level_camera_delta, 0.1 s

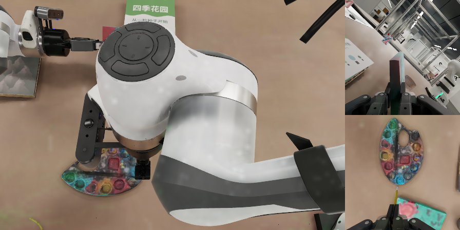R -29 537 158, -3 100 2, -2 -2 100, 4. L -152 600 499, 100 1 -1, 0 -71 -70, 17. Camera 721, 5 90 43, 100 -6 0

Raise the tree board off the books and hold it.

R492507501500500503496 L497496492504503499483
